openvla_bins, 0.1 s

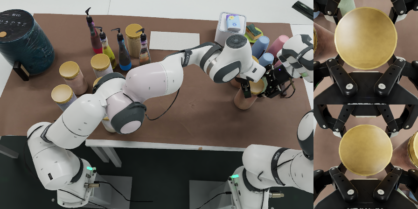R 461 -74 1091, -51 41 75, -2 -88 47, 83. L 413 -73 1092, 40 43 81, 1 88 -47, 82. Camera 1077, 0 -44 -90

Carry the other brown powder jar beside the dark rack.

128 128 129 128 128 128 208 128 128 129 128 128 128 208
